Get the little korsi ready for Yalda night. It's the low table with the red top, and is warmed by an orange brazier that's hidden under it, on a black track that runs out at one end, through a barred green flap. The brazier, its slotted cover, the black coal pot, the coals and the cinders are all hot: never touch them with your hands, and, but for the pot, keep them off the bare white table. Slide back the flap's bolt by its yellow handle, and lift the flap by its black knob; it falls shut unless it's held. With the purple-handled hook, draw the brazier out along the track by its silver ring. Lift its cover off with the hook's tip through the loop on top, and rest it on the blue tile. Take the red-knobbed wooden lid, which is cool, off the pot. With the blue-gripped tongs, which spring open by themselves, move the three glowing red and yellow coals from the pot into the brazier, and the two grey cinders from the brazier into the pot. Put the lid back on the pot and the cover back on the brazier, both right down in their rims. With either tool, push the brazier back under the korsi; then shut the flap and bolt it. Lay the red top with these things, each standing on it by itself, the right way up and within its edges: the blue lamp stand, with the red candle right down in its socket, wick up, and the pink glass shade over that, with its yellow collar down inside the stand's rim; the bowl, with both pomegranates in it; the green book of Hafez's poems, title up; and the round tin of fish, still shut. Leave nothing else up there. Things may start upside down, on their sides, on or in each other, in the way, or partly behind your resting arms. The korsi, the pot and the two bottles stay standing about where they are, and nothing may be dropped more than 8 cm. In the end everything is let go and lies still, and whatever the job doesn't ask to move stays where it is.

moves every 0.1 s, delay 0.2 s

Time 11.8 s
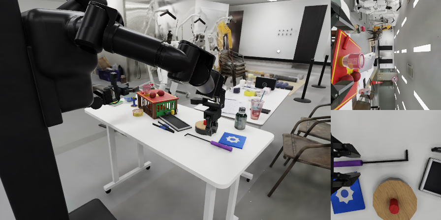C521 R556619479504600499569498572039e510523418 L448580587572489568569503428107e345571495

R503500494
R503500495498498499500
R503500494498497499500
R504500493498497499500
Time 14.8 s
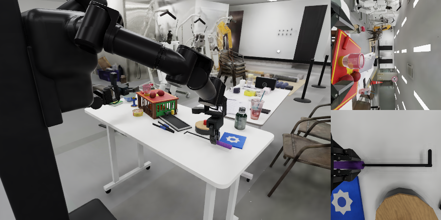C521 R559626474506600494566501575020e508526422 L448580587572489568569503428107e345571495

R502498500
R502498500
R502498500
R502498500
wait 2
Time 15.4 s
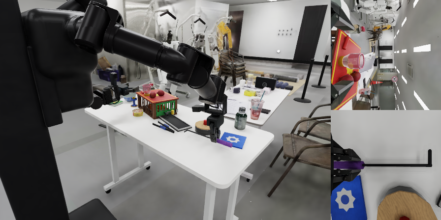C521 R559625474506600494566500575020e509525421 L448580587572489568569503428107e345571495

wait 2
R496500498500502500490
R492500497500505500490
R484500493500509500490
R478500489500513500490
R472500487500516501490
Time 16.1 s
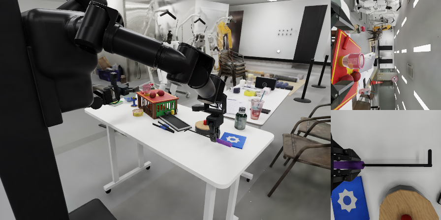C521 R556624472507600493573500568020e509525417 L448580587572489568569503428107e345571495

R469500486500517501490
R468500486500518500490
R467500485500518500490
R469501487501516501490
